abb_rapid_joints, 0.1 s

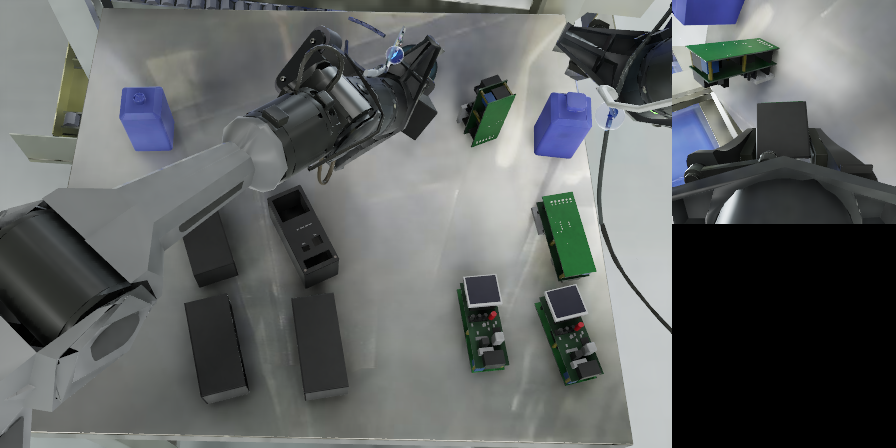R joints 18 82 -77 -13 61 46, 356 -234 212, 53 -6 -85, 38 91 17, 65. L joints -41 120 -92 13 26 -93, 433 -58 67, 55 -36 -75, -48 61 -64, 41. Camera -4 20 712, 41 -1 -91, 1 -100 2
T_ROB_R: MoveAbsJ [17.9,81.7,-77.3,-13.5,60.8,45.9], vmax, fine, tool0;
T_ROB_R: g_MoveTo 65.1;
T_ROB_L: MoveAbsJ [-41.2,120.3,-91.6,13.0,26.2,-93.4], vmax, fine, tool0;
T_ROB_L: g_MoveTo 40.5;

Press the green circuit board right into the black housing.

T_ROB_R: g_MoveTo 65.5;
T_ROB_L: MoveAbsJ [-44.0,122.8,-93.6,28.7,29.1,-94.2], vmax, fine, tool0;
T_ROB_L: g_MoveTo 0.0;
